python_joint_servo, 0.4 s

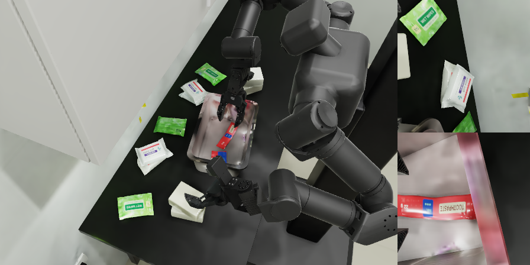R joints 90 -144 -73 -126 86 -59 21, 264 -39 91, 4 24 -97, -99 12 -1, 62. L joints 55 8 46 -160 23 49 -35, 266 334 206, 78 -21 -59, -27 -96 0, 108. Camera 59 803 1167, 23 -55 -80, -92 -39 1
right.servo_j([1.573, -2.522, -1.266, -2.197, 1.492, -1.038, 0.363])
right.gripper.move(0.062)
left.servo_j([0.957, 0.135, 0.807, -2.800, 0.400, 0.854, -0.615])
left.gripper.move(0.108)

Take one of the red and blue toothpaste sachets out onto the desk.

right.servo_j([1.667, -2.564, -1.171, -2.110, 1.649, -0.953, 0.323])
